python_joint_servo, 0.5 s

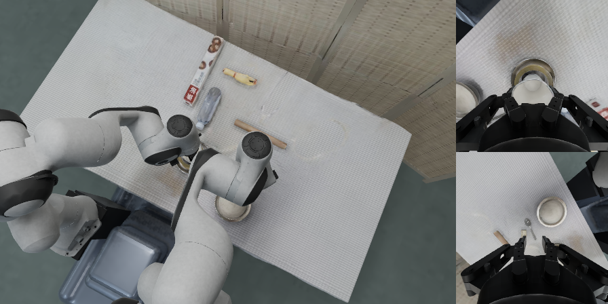R joints 4 -19 -4 -152 -1 133 82, 399 -244 214, 0 0 -100, -82 58 0, 36. L joints -33 11 -3 -142 1 153 134, 387 -26 77, -1 0 -100, 58 81 0, 70. Camera 199 -273 1271, 21 11 -97, 46 -89 0
right.servo_j([0.070, -0.331, -0.062, -2.654, -0.020, 2.322, 1.429])
right.gripper.move(0.036)
left.servo_j([-0.575, 0.198, -0.045, -2.478, 0.022, 2.671, 2.345])
left.gripper.move(0.070)

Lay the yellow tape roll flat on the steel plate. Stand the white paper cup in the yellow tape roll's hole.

left.servo_j([-0.575, 0.224, -0.040, -2.486, 0.029, 2.710, 2.332])
